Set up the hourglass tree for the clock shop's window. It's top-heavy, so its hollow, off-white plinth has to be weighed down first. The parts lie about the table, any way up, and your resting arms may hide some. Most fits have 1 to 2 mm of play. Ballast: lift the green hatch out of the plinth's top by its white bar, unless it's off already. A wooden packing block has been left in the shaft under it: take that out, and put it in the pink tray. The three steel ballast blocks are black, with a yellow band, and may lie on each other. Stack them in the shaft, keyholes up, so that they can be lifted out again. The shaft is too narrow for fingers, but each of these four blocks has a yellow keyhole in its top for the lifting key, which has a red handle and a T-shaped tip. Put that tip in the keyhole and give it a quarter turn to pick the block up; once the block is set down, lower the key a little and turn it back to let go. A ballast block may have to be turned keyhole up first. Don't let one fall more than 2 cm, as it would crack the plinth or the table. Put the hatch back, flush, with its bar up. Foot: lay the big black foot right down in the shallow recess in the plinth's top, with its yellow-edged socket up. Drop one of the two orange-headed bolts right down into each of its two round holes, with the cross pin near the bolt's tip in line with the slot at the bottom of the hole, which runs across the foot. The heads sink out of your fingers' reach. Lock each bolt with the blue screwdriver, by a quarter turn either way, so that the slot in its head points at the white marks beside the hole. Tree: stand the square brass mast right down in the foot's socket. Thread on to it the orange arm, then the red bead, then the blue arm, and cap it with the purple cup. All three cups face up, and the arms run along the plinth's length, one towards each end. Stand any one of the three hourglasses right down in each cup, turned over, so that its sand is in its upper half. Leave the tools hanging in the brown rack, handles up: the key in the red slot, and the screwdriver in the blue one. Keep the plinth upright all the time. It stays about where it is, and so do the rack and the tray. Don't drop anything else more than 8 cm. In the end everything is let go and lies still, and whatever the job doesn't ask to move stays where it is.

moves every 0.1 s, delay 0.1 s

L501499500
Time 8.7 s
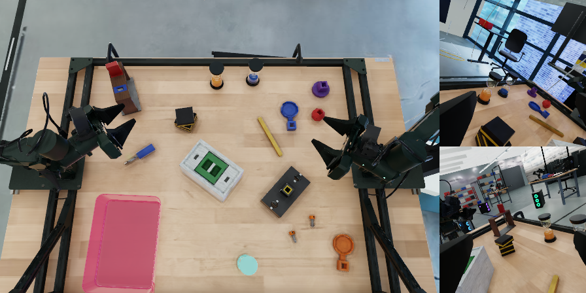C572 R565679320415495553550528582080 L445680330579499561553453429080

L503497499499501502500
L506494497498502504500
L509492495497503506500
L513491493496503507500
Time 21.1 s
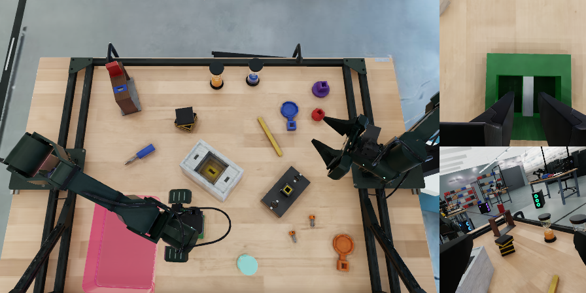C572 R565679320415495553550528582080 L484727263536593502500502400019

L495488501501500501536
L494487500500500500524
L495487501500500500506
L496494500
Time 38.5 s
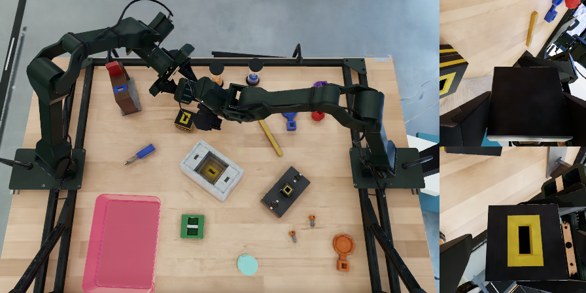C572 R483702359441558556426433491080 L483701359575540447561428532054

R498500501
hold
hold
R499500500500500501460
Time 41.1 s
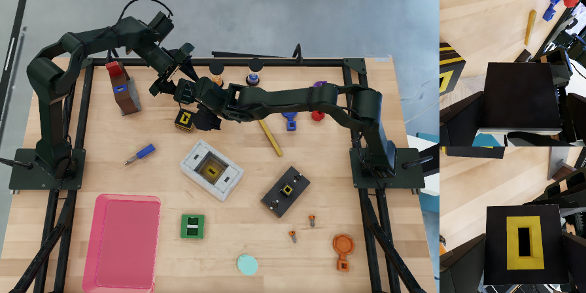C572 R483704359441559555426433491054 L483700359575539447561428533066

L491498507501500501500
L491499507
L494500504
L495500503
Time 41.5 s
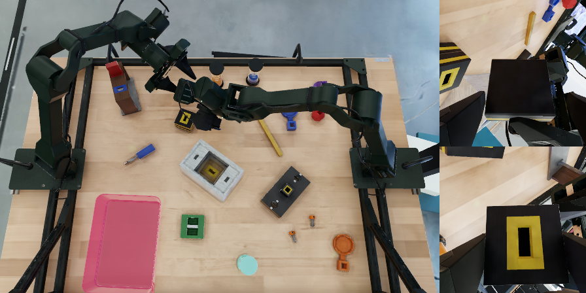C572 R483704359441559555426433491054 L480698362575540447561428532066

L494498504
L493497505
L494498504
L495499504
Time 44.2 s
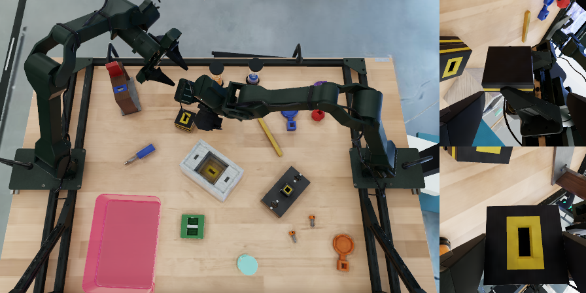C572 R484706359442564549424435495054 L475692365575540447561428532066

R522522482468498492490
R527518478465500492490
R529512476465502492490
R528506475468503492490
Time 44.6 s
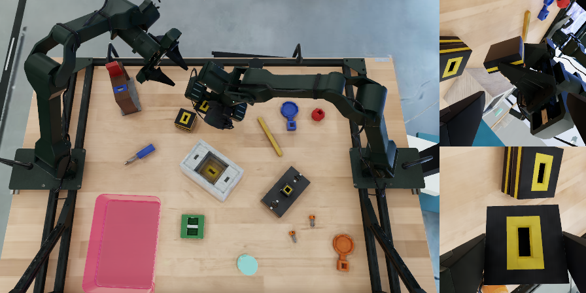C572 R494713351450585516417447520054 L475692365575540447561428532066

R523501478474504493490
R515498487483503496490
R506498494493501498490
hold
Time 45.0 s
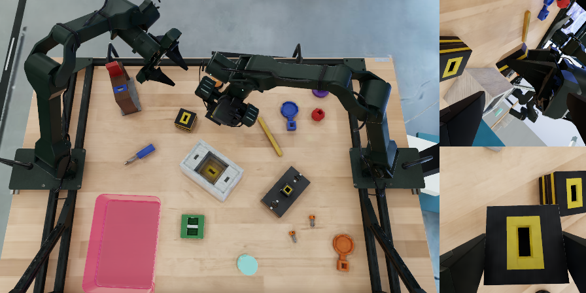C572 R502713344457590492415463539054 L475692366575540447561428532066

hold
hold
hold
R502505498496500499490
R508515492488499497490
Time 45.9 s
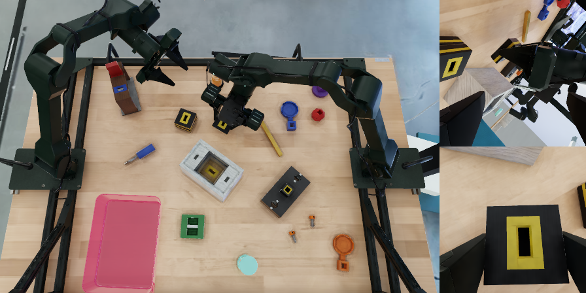C572 R507720339464588469413480546054 L475692366575540447561428532066

R511508488482502497490
R504503494492501498490
hold
hold
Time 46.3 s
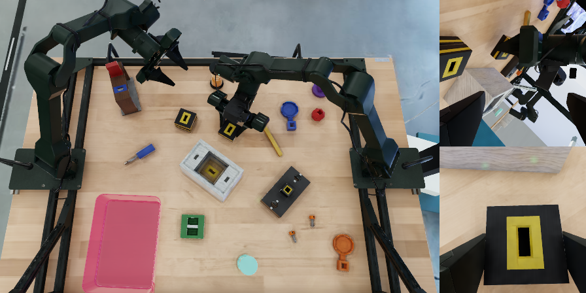C572 R512724334467579448414498551054 L475692366575540447561428532066

hold
hold
R501502499
R501504499
R500504500
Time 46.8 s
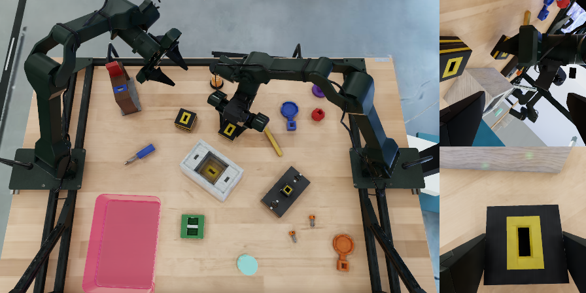C572 R512725334467579448414498551054 L475692366575540447561428532066

R499503500
R500504500
R500505501
R500503501
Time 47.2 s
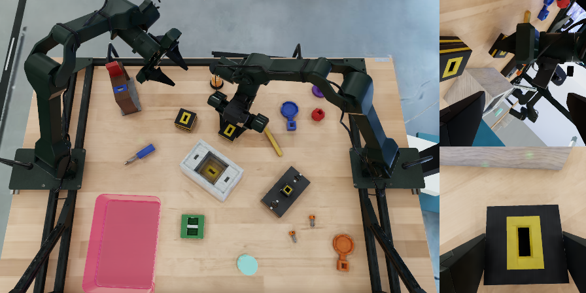C572 R512726334467579448414498551054 L475692366575540447561428532066

R500502500
R500502500
R500502500
R500502500
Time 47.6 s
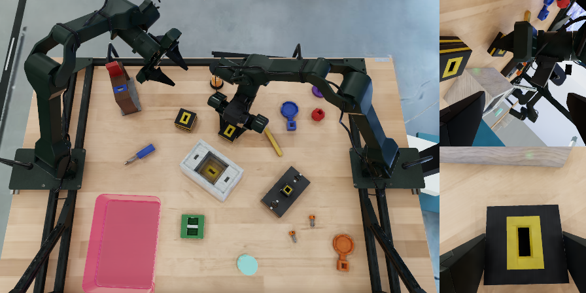C572 R512727334467579448414498551054 L475692366575540447561428532066

R500502500
R500502500
R500503500
R500503500
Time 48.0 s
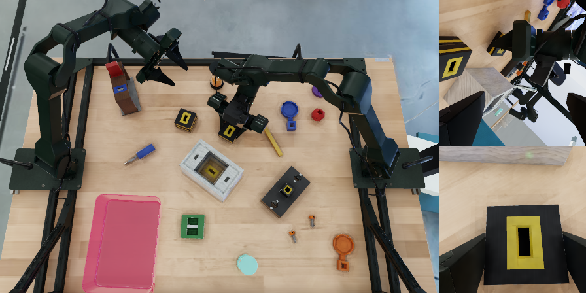C572 R512728334467579448414498551054 L475692366575540447561428532066

R500502500
R500502500
R500503500
R500502500
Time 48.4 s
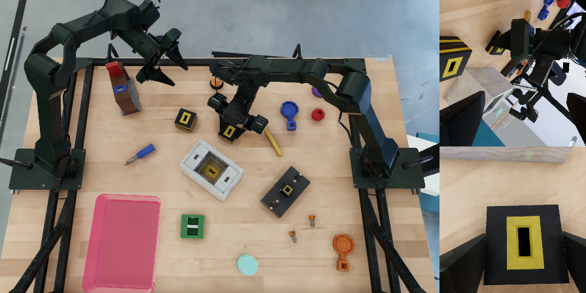C572 R512729334467579448414498551054 L475692365575540447561428532066

R500502500
R501503500
R501503500
hold
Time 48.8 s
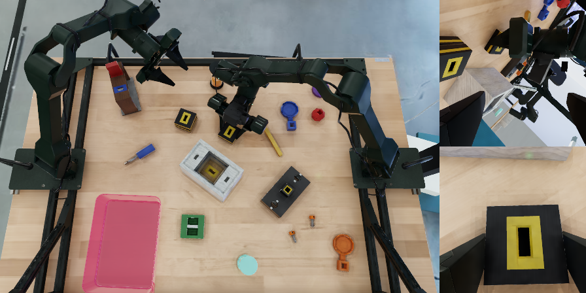C572 R512730334468579448414498551054 L475692365575540447561428532066

hold
hold
hold
R500500499500500501514
R499500499500500501512
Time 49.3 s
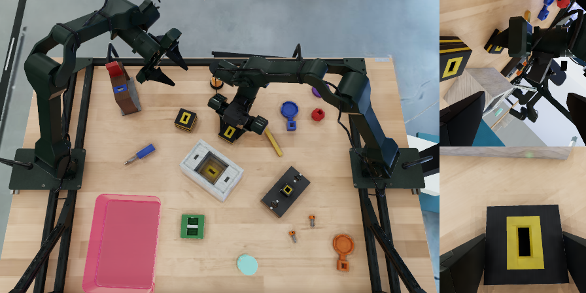C572 R512730334467579447414498551054 L475692365575540447561428532066

R500500499500500500511
hold
hold
hold
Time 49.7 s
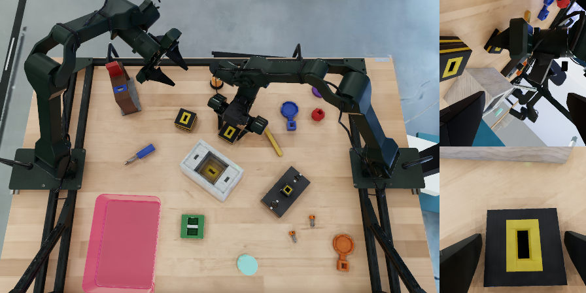C572 R512729334466578447414497551065 L475692365575540447561428532066

R502498503
R504495505
R505493506
R504493507
R504491507
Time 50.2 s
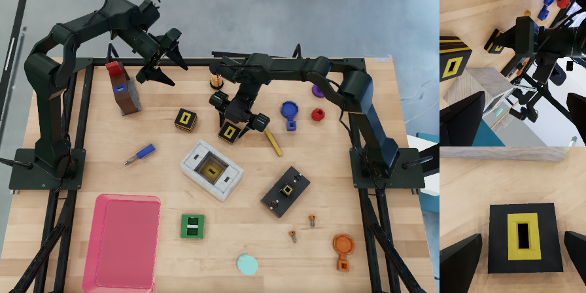C572 R513727336467578447414498551065 L475692366575540447561428532066

R504490507
R505490507
R505490507
R504494504
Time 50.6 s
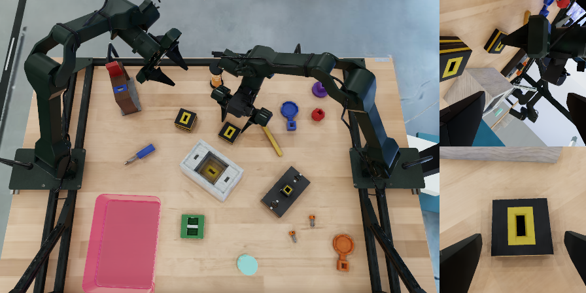C572 R514723339467578447414498551065 L475692366575540447561428532066

R501498502
hold
hold
hold
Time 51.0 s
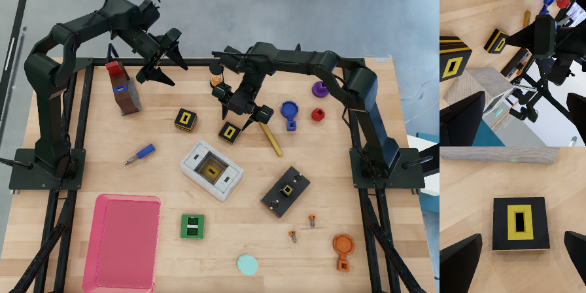C572 R515722339467578447414497551065 L475692366575540447561428532066

hold
L501503498501500502500
L502507493504502505500
L504513488508505510500
L505517484513507513500
L505520484518507515500
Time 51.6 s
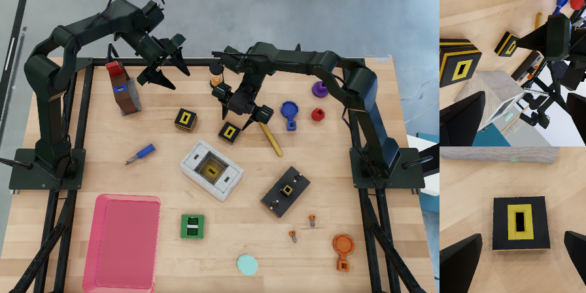C572 R515722339467578447414497551065 L476696362568550447569432523066

L505521486521506516500
L505520489523504516500
L505516492523503515500
L505511495523502513500
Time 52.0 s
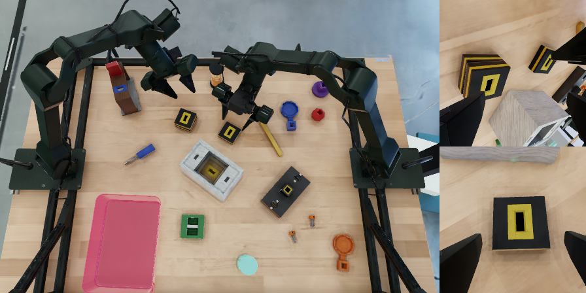C572 R515722339467578447414497551065 L479703356549577460584445498066

L505506498522501510500
L505503501519499507500
L504501501515499505500
L502499501509499502500
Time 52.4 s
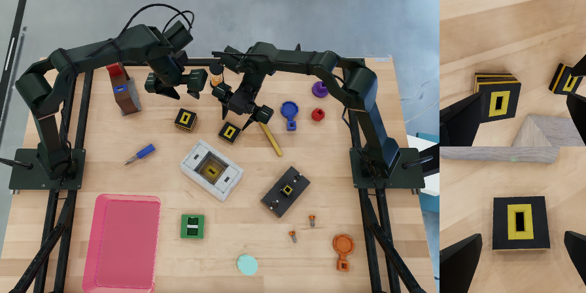C572 R515722339467578447414497551065 L481706355537591483590460483066

L501500500504500501500
hold
hold
hold
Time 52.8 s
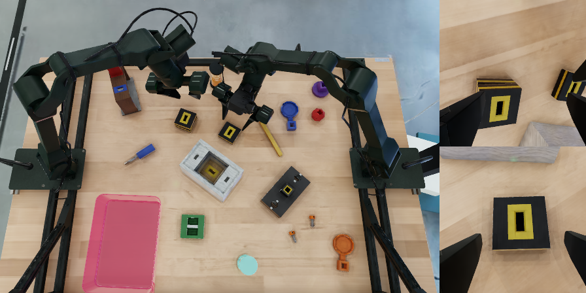C572 R515722339467578447414497551065 L481706355536593489591462481066

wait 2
L496499502500498501500
L487497506503495503500
L474494512507490507500
L462491516511486510500
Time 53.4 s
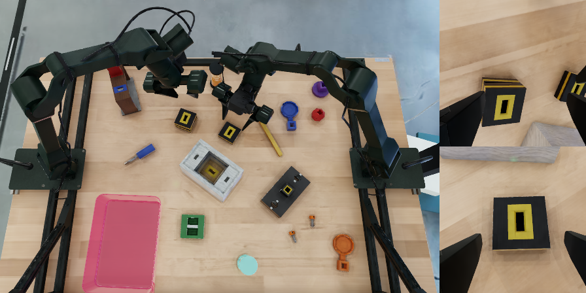C572 R515722339467578447414498551065 L478705356534594493592465484066

L451488519514482512500
L443485519516480513500
L438483519517478513500
L436482516518478513500
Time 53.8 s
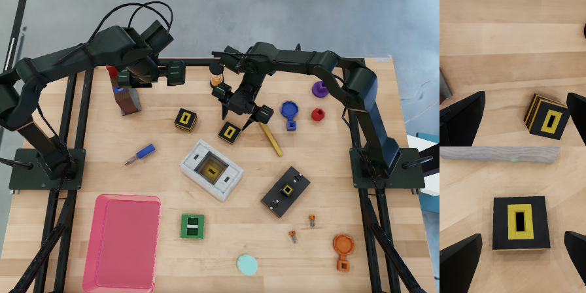C572 R515722339467578447414498551065 L459699363516597518599483502066

L436481513518479512500
L441482510517481511500
L450484506514484509500
L462487503511488506500
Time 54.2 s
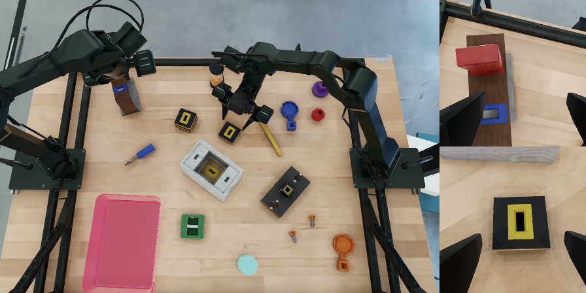C572 R515722339467578447414498551065 L435692368492590542596496526066

L477491501507493503500
L490497501503497502500
L498500500
hold
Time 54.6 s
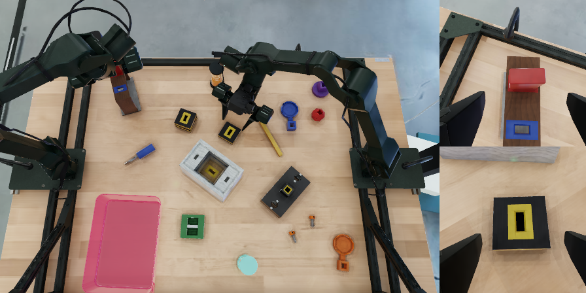C572 R515722339467578447414498551065 L427689369484586549594498534066

hold
hold
hold
L499504503500499500493
L499508506500499500493
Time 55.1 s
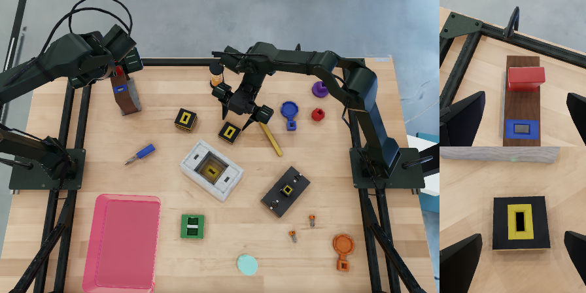C572 R515722339467578447414498551065 L427689369484586549594498534065

L499511507500499500495
L499511507
L499510507
L499510507
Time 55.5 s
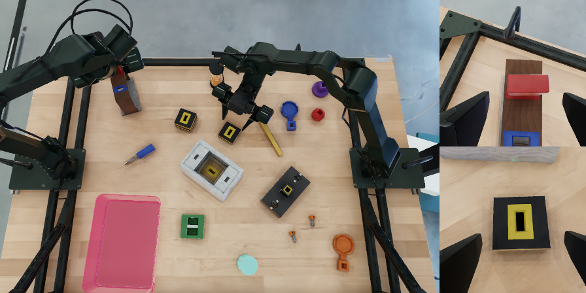C572 R515722339467578447414498551065 L427693371483586549593498536059

L499510507500499500500
L498511507
L498509505
L498507504
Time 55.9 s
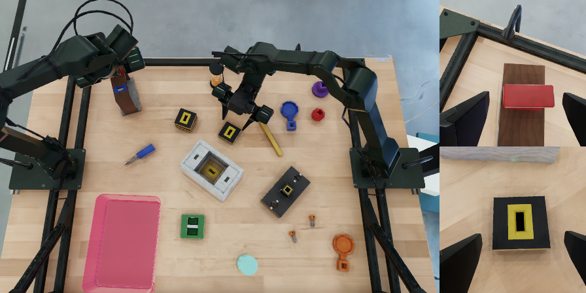C572 R515722339467578447414498551065 L426696374483586548593498537059

L499505503
L499505503
L500503502
hold
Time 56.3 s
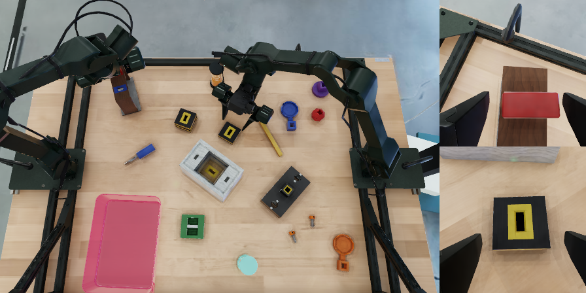C572 R515722339467578447414498551065 L426699375483586548593498537059

L500500500500500500460
L500500500501500500460
L500500500500500500460
L500500500500500500467
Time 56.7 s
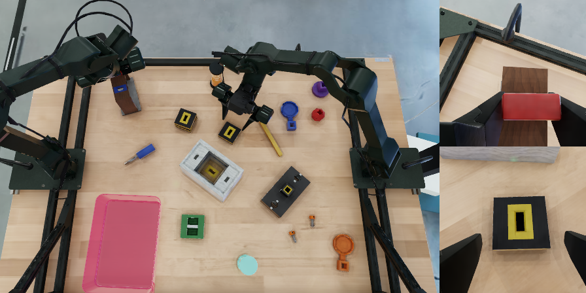C572 R515722339467578447414498551065 L426699375483586549593498536034

L500500500500499500467
L500501500500500500467
L500494500
L499489499
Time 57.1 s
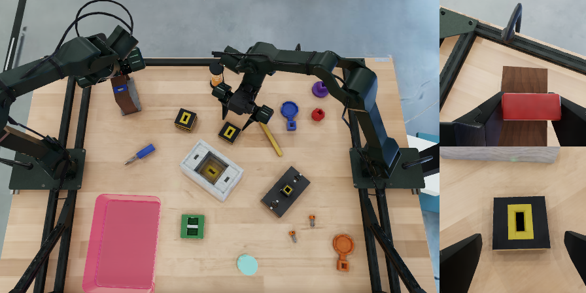C572 R515722339467578447414498551065 L426699375482586549593498537034

L499485500
L499485500
L500485500
L500484500
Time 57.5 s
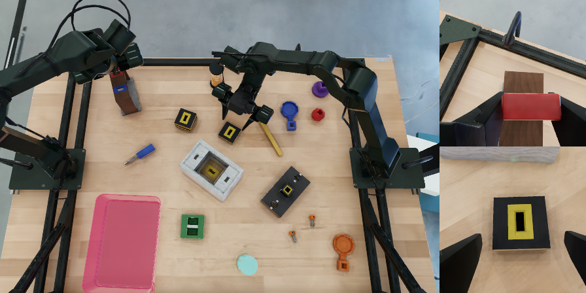C572 R515722339467578447414498551065 L425693375482586549593498537034

L500484500
L500485499
L500485500
L500484500
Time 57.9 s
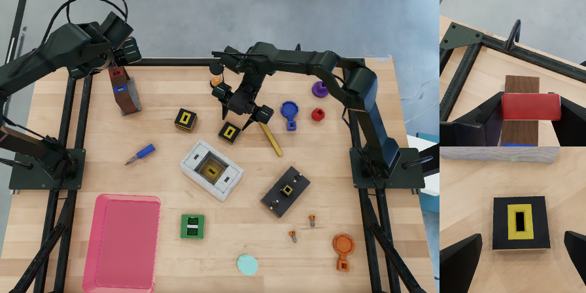C572 R515722339467578447414498551065 L426688375482586548593498537034

L500485500
L500486500
L500485500
L500485500
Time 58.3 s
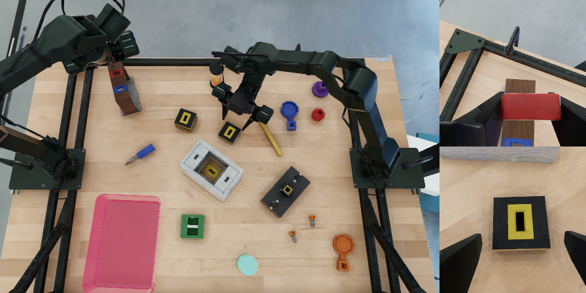C572 R515722339467578447414498551065 L426681375483586549593498537034

L500486499
L500485500
L499485500
L500485500
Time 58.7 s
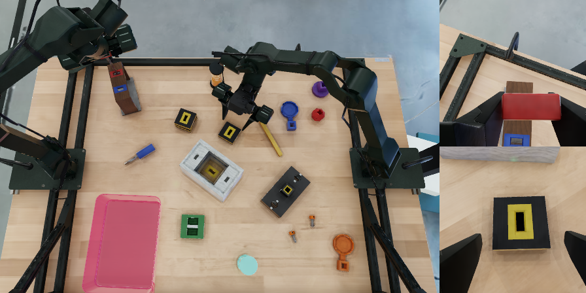C572 R515722339467578447414498551065 L426676375483586549593498537034

L500486499
L500485500
L500491500
L500497500
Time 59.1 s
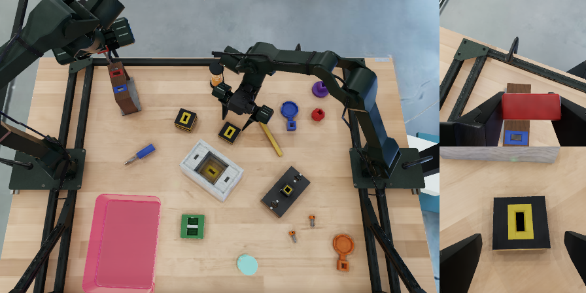C572 R515722339467578447414498551065 L426670375483586549593498537034

hold
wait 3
R500492499500501500500
R500471496499505501500
R501445491498509502500
